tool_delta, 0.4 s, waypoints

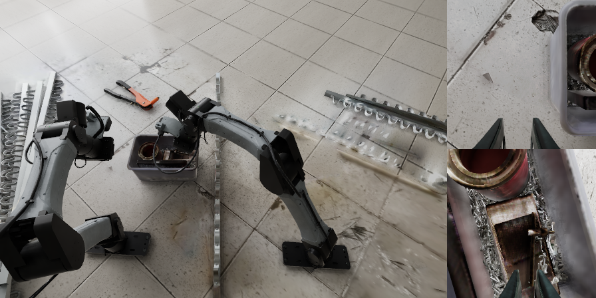R -140 707 485, -40 90 15, 26 -4 97, 13. L -362 663 429, 0 91 41, 100 0 0, 22. Camera 828, 1 83 56, 100 -1 0

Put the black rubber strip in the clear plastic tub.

R420514424480504540501 L500500500500500500499
